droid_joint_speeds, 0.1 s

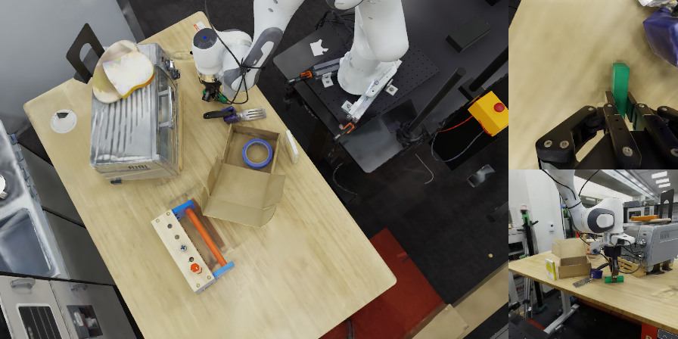R joints -21 19 -4 -133 3 152 29, 474 -223 22, 0 1 -100, 85 53 1, 15. Camera 776 453 1414, -18 -25 -95, -82 57 0

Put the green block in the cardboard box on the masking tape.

[0.00, -0.25, -0.01, -0.02, -0.05, -0.24, -0.08, 1.00]
